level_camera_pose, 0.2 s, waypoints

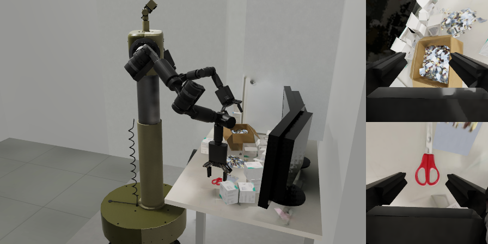R 178 864 1502, 1 100 0, 87 0 -49, 75. L 341 681 1990, 44 76 -48, -90 41 -17, 78. Base. Camera 888, 0 34 94, 100 0 0
R545716626501600500587500451075 L585670748544576452410541483078 B500500500

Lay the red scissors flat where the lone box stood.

R545718625501600500587500451078
